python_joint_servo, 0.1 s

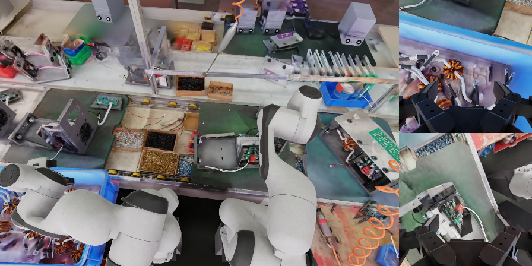R joints -13 -45 -7 -139 -6 93 56, 285 -329 369, 0 -1 -100, -88 48 0, 85. L joints 44 -32 33 -147 7 129 11, 124 616 246, 24 11 -97, 24 -97 -5, 85. Camera -193 14 1195, 54 0 -84, 2 -100 1
right.servo_j([-0.229, -0.794, -0.126, -2.420, -0.098, 1.631, 0.975])
right.gripper.move(0.085)
left.servo_j([0.766, -0.553, 0.573, -2.564, 0.117, 2.259, 0.198])
left.gripper.move(0.085)

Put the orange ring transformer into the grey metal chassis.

right.servo_j([-0.231, -0.804, -0.125, -2.423, -0.110, 1.620, 0.985])
left.servo_j([0.714, -0.290, 0.659, -2.521, -0.036, 2.445, 0.183])
